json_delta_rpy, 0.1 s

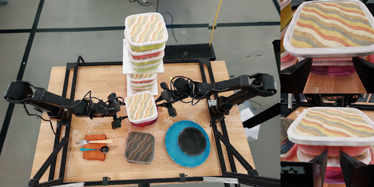R 24 -84 139, -16 85 -50, 99 17 -2, 18. L -4 81 126, 16 -85 -50, -98 -17 -2, 65. Camera -256 16 968, 38 -2 -92, -4 -100 0

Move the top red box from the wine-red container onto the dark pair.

{"right": {"position": {"x": 0.3, "y": 0.0, "z": 7.4}, "grip": 0.21}, "left": {"position": {"x": -0.3, "y": 0.1, "z": 7.2}, "grip": 0.82}}
